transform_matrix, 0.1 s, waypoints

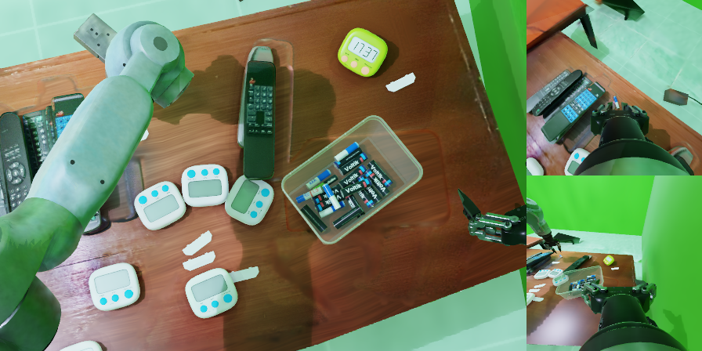R 423 -325 168, 79 23 -56, 28 -96 -1, 103. L 655 209 49, 26 27 -93, 72 -69 0, 28. Camera 175 22 1219, 26 -3 -97, -10 -99 0
right matrix: 0.542 0.275 0.794 0.423 0.147 -0.961 0.233 -0.325 0.827 -0.010 -0.562 0.168; gripper: 0.103
left matrix: 0.643 0.719 0.264 0.655 0.667 -0.695 0.270 0.209 0.377 0.003 -0.926 0.049; gripper: 0.028

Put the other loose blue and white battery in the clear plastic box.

left matrix: 0.645 0.717 0.264 0.654 0.665 -0.697 0.268 0.209 0.377 0.003 -0.926 0.047
